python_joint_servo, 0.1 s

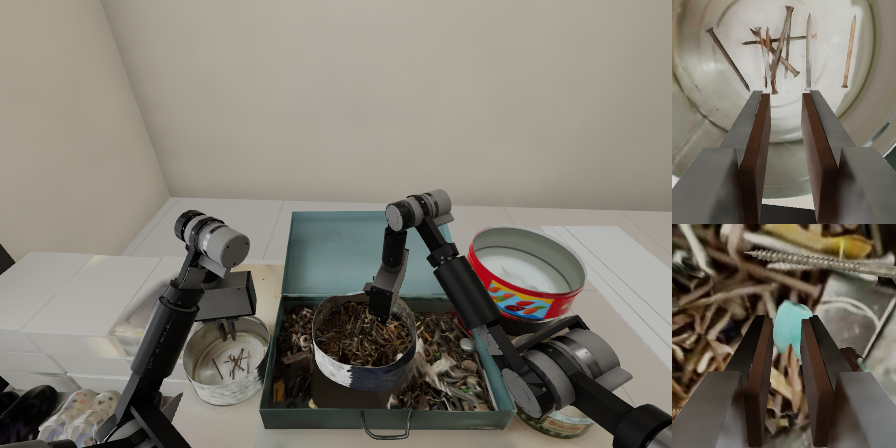R joints 156 -105 -110 -52 14 117 -39, 620 -113 103, 0 0 -100, 92 -40 0, 11. L joints -120 -112 120 -101 3 137 -43, 553 236 128, 0 0 -100, 14 -99 0, 13. Torso joints 372. Base. Camera 130 -2 732, 81 1 -59, 0 -100 0
right.servo_j([2.725, -1.829, -1.917, -0.905, 0.240, 2.047, -0.675])
right.gripper.move(0.011)
left.servo_j([-2.087, -1.958, 2.101, -1.754, 0.047, 2.389, -0.755])
left.gripper.move(0.013)
torso.move(0.372)
base.move(0.000, 0.000, 0.000)

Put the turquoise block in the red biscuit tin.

right.servo_j([2.730, -1.829, -1.916, -0.904, 0.240, 2.055, -0.675])
right.gripper.move(0.000)
left.gripper.move(0.012)
